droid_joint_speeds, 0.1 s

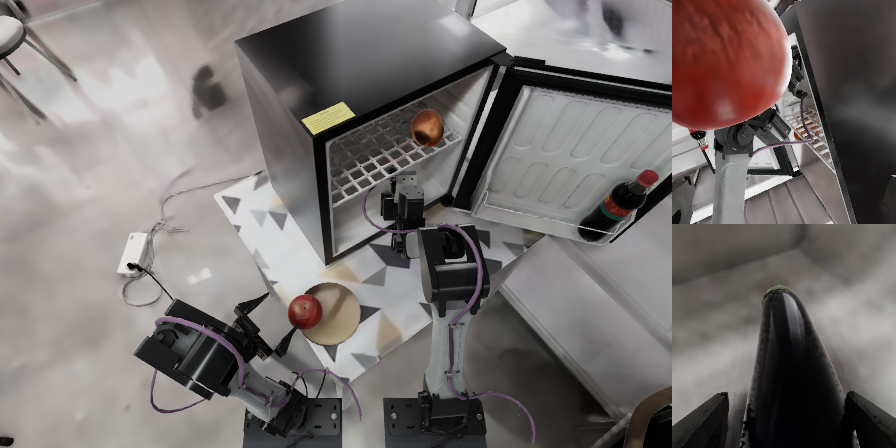R joints 5 123 61 36 2 1, 551 -111 82, 90 4 -43, 4 -100 0, 57. L joints 63 104 32 -74 74 -16, 197 182 125, 76 -64 -15, 65 70 31, 89. Camera -94 37 962, 53 2 -85, 0 -100 -2

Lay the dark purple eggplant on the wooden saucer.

[0.01, 0.00, 0.00, 0.00, 0.01, 0.00, 0.48, -0.01, 0.00, -0.01, 0.01, 0.00, -0.01, 0.00]
